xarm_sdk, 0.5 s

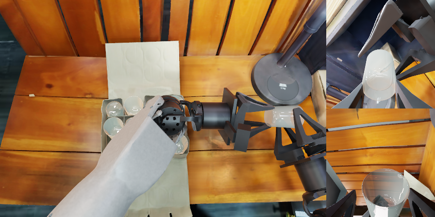R 499 -120 165, 96 26 4, 1 12 -99, 66. L 506 -72 165, 1 -100 -9, -72 6 -70, 39. Camera 327 155 693, 36 -2 -93, -2 -100 1
right.set_servo_cartesian([499.4, -119.6, 165.0, -87.5, 6.5, -74.7])
right.set_gripper_position(623)
left.set_servo_cartesian([506.3, -72.3, 165.3, -97.7, -45.4, -174.1])
left.set_gripper_position(366)

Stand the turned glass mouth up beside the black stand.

right.set_servo_cartesian([507.7, -116.0, 163.9, -87.3, 6.9, -74.6])
right.set_gripper_position(334)
left.set_servo_cartesian([507.1, -71.8, 164.5, -97.7, -45.4, -174.1])
left.set_gripper_position(307)
